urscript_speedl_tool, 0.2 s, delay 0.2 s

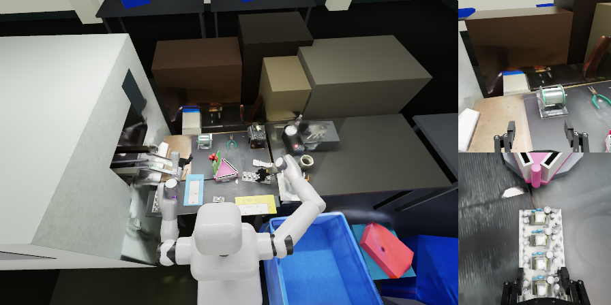R 179 1306 619, -55 83 8, 15 0 99, 52. L -298 1080 663, 8 26 96, 100 1 -9, 70. Camera 1330, -1 85 53, 100 2 0

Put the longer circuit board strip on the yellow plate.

speedl(in_tool([0.041, -0.003, -0.061, 0.01, 0.00, 0.00]), a=5) # right
rq_move(212) # right
speedl(in_tool([0.000, 0.000, 0.000, 0.00, 0.00, 0.00]), a=5) # left
rq_move(0) # left
